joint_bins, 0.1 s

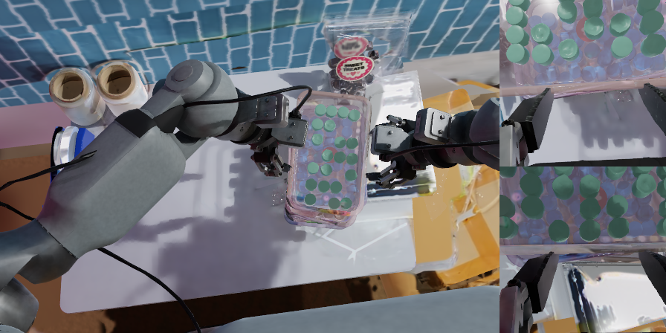R joints -48 26 -22 105 14 -26 -35, 342 -195 196, 19 39 -90, 96 -26 9, 71. L joints 33 -68 27 -88 22 28 65, 372 -67 195, -2 -43 -90, -97 23 -8, 70. Camera 110 36 1221, 22 -3 -97, -12 -99 0

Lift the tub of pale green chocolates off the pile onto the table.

128 126 129 132 130 126 127 177 128 128 125 124 131 130 133 177
